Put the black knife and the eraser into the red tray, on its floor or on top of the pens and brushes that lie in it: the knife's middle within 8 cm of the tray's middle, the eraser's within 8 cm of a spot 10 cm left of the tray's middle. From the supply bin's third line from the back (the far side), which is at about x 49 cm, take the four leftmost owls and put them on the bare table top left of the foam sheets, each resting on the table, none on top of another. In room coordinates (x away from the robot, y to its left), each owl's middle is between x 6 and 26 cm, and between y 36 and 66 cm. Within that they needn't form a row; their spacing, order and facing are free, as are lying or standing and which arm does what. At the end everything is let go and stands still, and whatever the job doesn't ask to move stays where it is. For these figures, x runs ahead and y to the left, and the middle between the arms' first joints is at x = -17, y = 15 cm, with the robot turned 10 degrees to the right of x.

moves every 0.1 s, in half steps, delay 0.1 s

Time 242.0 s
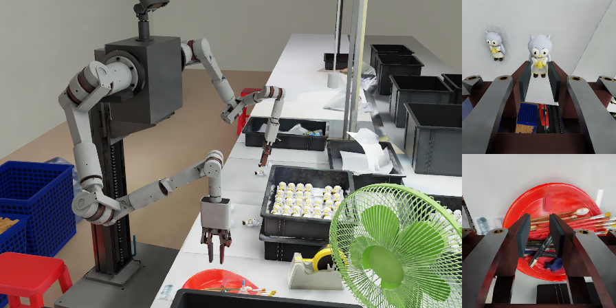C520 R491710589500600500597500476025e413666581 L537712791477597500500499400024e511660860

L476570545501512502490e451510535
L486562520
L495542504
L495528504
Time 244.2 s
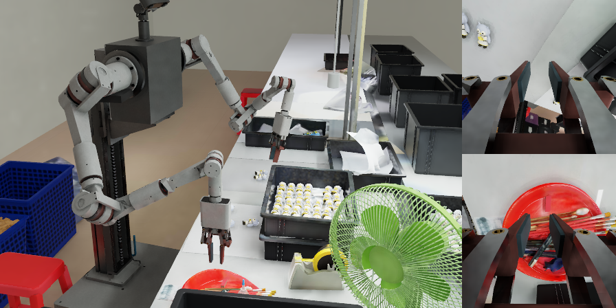C520 R491710589500600500597500476025e413666581 L548694761480597491541500409026e522662828

L543450384497470499500
L545462379497470499500
L545478377499470498500e511470390
L547490377499470498500e503470392
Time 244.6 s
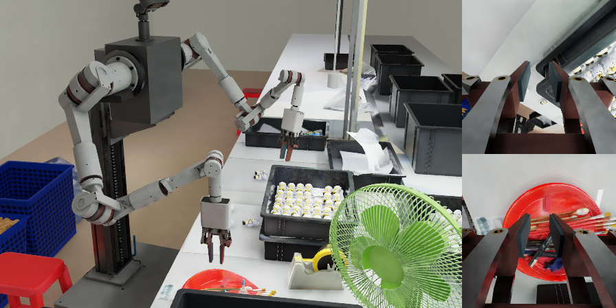C520 R491710589500600500597500476025e413666581 L558685736484598486561499421026e529656806

L544502375498470501500
L545508377500470500500
L543514378500470500500
L543518378499470498500
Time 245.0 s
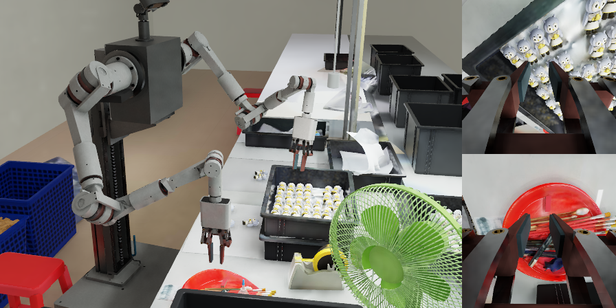C520 R491710589500600500597500476025e413666581 L568687710488598482578498438026e530648785

L542522381500470500500
L542522381500470500500
L535524402500476500500
L528526424500480500500e508428450
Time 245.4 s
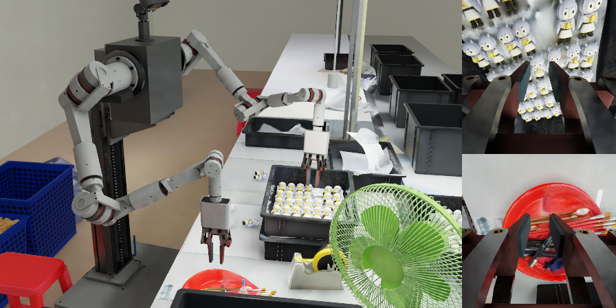C520 R491710589500600500597500476025e413666581 L577692685493598479590497457026e530636768

L514530457500490500500e511454479
L509530490
L502518499
L498506501
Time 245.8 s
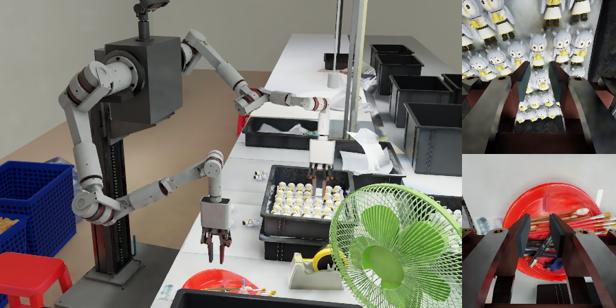C520 R491710589500600500597500476025e413666581 L581698678495598478593497464026e531627763

hold
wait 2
L497512497
L495526493
L496530495
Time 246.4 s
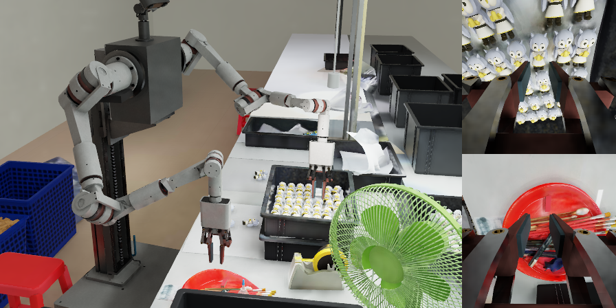C520 R491710589500600500597500476025e413666581 L581701677495597478593497464026e530628763

L497528499
L500522500e510496511
L501518502e513494512
L505512507
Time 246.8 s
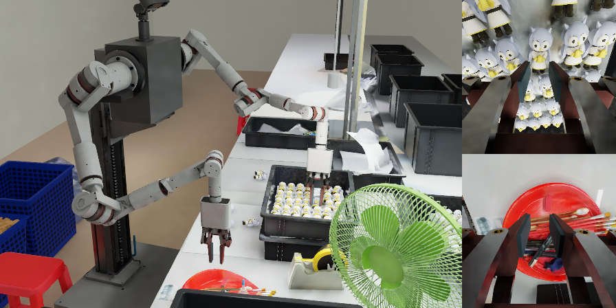C520 R491710589500600500597500476025e413666581 L579706676494597478593497463026e530628762

L501506502
L500502500500498500484
L500500500500498500484
L500500500500500500486
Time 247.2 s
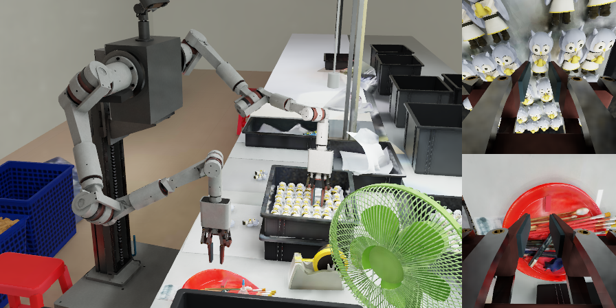C520 R491710589500600500597500476025e413666581 L580706676495597478593497463025e531627763

L500502500500500500486
L500500500500500500486
L500486500e512490509
L500476500
L503452503
L500432500
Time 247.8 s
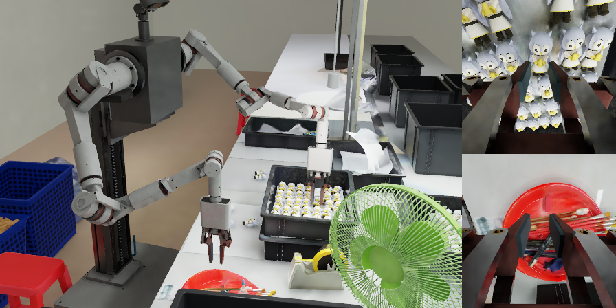C520 R491710589500600500597500476025e413666581 L580703676495598478593497464025e532626764

L504444499
L502464499
L500482500
L502494499e508490505
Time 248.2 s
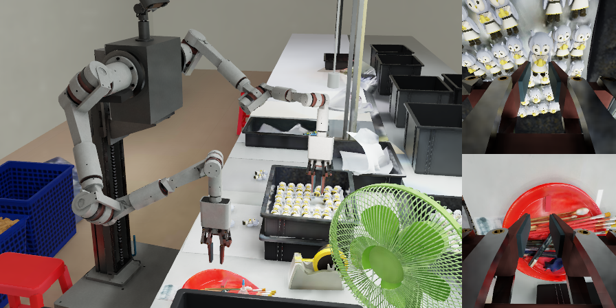C520 R491710589500600500597500476025e413666581 L580693676495598479593497463025e534623765

Le508490505
hold
hold
hold
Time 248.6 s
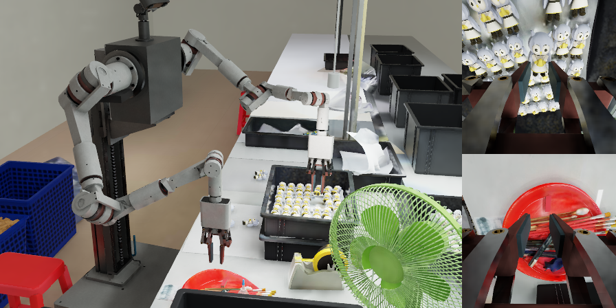C520 R491710589500600500597500476025e413666581 L580693676495597478593497463024e535623767

L494498513500504500490
L488494526500508500490
L476484556500516500490
L464476581500524500490
L457476603500530500490
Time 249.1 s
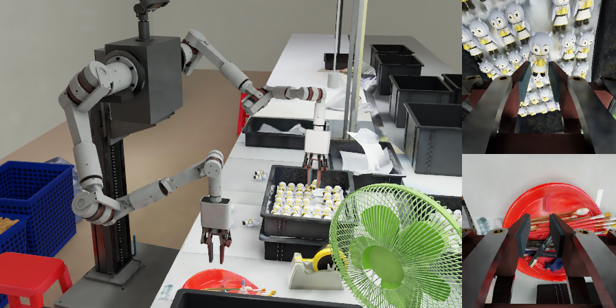C520 R491710589500600500597500476025e413666581 L576689685493597479589497455025e538628775

L452472613500532500490
L451474616500534500490
L449476617500534500490
L449484618500532500490
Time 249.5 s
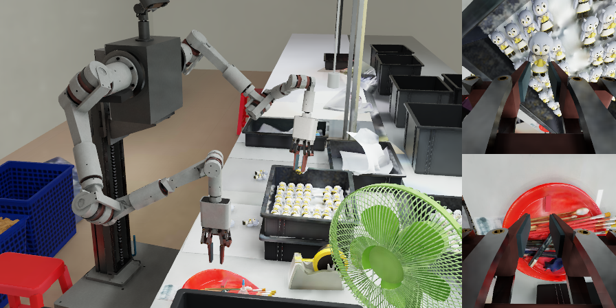C520 R491710589500600500597500476025e413666581 L565683708488598482575497434025e541637796

L450492620500534500490
L448502621500534500490
L448506619500532500490e480534592
L447524617502534499490e470538592
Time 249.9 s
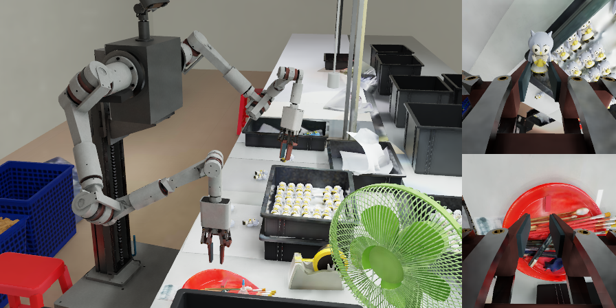C520 R491710589500600500597500476025e413666581 L554681733484598485556497417025e540643817

L447540613500536500490
L452562607501534502490
L456576601503532501490
L455582597503532501490
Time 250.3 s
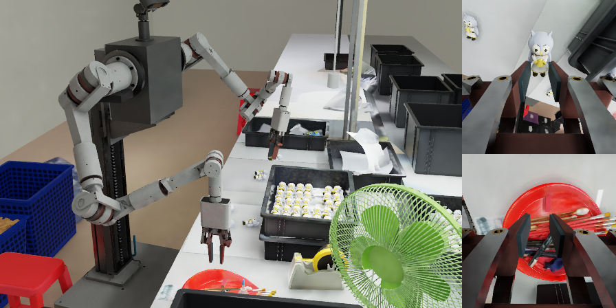C520 R491710589500600500597500476025e413666581 L544691756480598490532497405025e532649838

L455584597503534501490
L455584597503534501490
L453584598501532502490
L461586580501524502490
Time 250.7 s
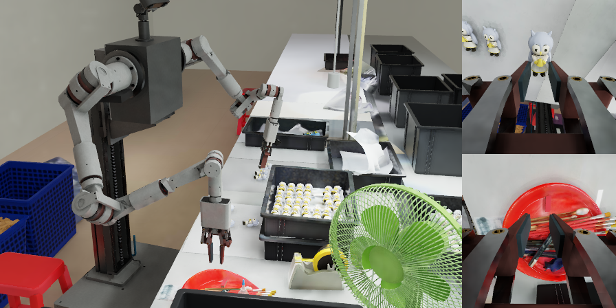C520 R491710589500600500597500476025e413666581 L535708776478598495506497400025e522652857

L469586562503516501490
L479572535503508501490
L487556517
L493538505
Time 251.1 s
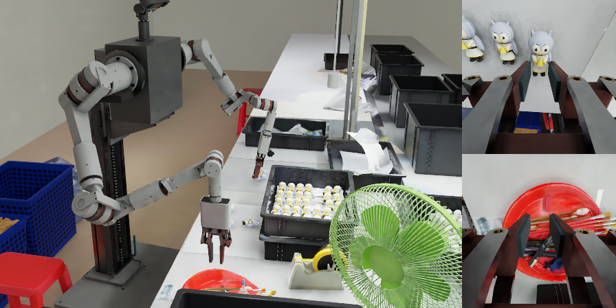C520 R491710589500600500597500476025e413666581 L530724787478598499496498400024e514653867

L496524501
L496512499500500500514
L498504501500502500511
L498502501501502502509
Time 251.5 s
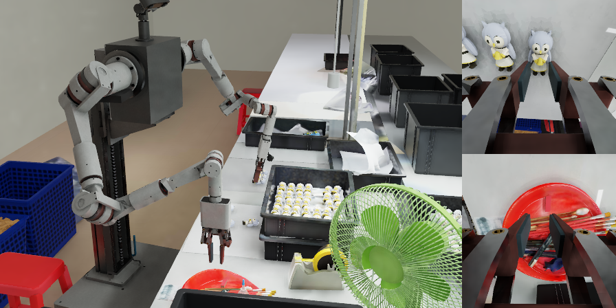C520 R491710589500600500597500476025e413666581 L530728787478598499496498400029e512654868

hold
hold
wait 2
L500484500498496501500
L502468499498492501500
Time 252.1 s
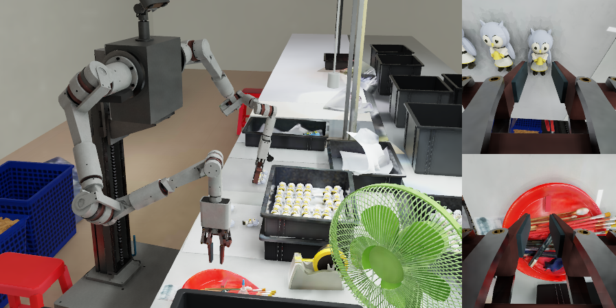C520 R491710589500600500597500476025e413666581 L529728787477597499496498400034e513654867

L512438481498482501500
L518414462498474501500
L530408430496470499491
L536412406496468499491
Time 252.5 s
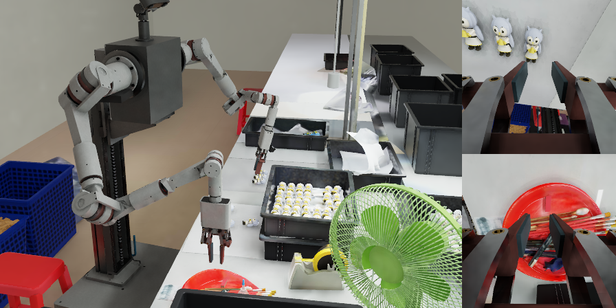C520 R491710589500600500597500476025e413666581 L532715782477597495512498401033e517653864

L539414396496468501493
L538414395494468502500
L540416392494468500500
L540418392496468501500
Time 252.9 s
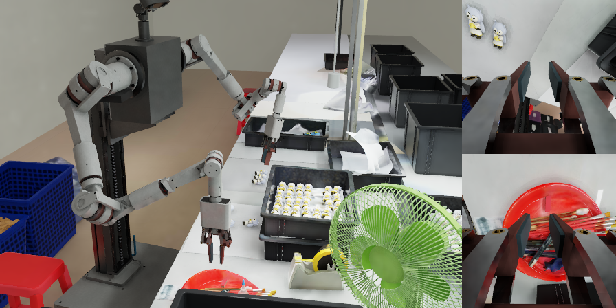C520 R491710589500600500597500476025e413666581 L539697761479597486537495407026e527653845

L541436385496466501500
L545454377496466499500
L546476375496468501500
L547490372496468501500e504498383
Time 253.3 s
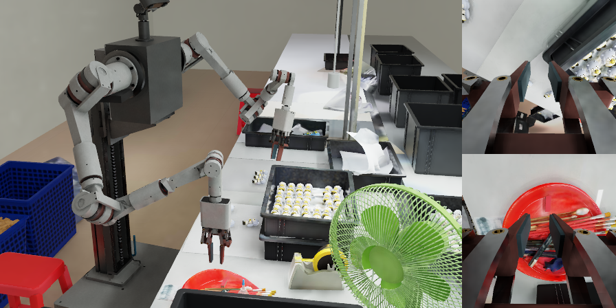C520 R491710589500600500597500476025e413666581 L549685736482596479560493420026e534650824

L545500371496468501500e494500385
L542506370495468504500
L543512372497468503500
L543514374498468501500
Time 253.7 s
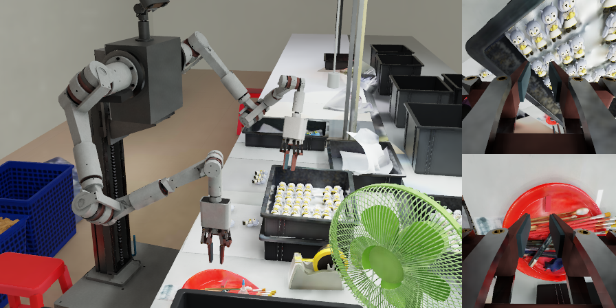C520 R491710589500600500597500476025e413666581 L559686709487595472578493438026e534649801

L542514374496468501500
L543514374497468503500e483466395
L543514374497468503500e484452393
L541514372497466503500
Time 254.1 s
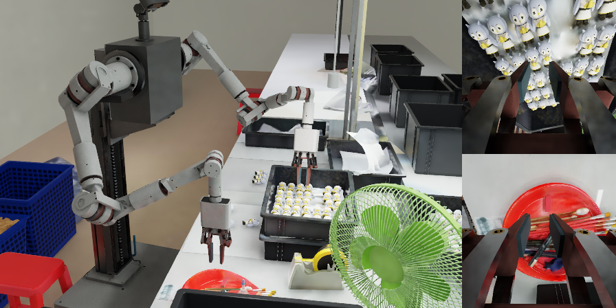C520 R491710589500600500597500476025e413666581 L569690683494595468591492460026e532642780

L535518396499472503500
L525522416498478501500
L515528454500488500500
L505532483e508476493
